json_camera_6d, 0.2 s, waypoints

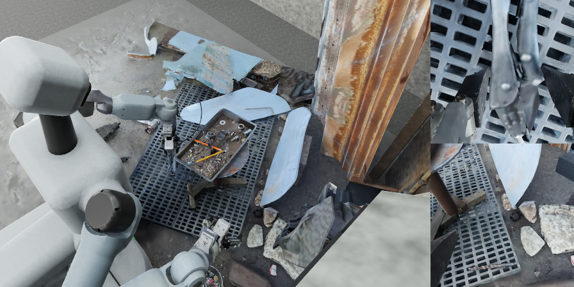R 51 283 1164, 42 -21 88, 84 45 -30, 101. L -223 57 1706, -2 71 70, -100 2 -4, 48. Camera 1466, 2 -60 -80
{"right": {"position": [0.051, 0.283, 1.164], "rotation": [0.335, -0.865, -0.373, 0.841, 0.453, -0.296], "gripper": 0.101}, "left": {"position": [-0.223, 0.057, 1.706], "rotation": [0.045, 0.699, -0.714, -0.999, 0.020, -0.043], "gripper": 0.048}}

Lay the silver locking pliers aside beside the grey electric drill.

{"right": {"position": [0.051, 0.283, 1.164], "rotation": [0.335, -0.865, -0.373, 0.841, 0.453, -0.296], "gripper": 0.101}, "left": {"position": [-0.212, 0.047, 1.693], "rotation": [0.034, 0.701, -0.712, -0.999, 0.030, -0.018], "gripper": 0.004}}
